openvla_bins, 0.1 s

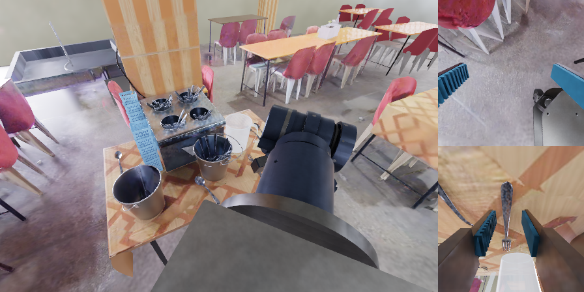R 211 121 929, -11 45 89, -94 24 -24, 30. L -406 779 235, -48 48 74, 41 -62 67, 92. Base. Head -66 42. Camera 764, -1 -74 -67

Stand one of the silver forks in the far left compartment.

128 131 134 128 130 130 79 128 128 128 128 128 128 254 128 128 128 128 128
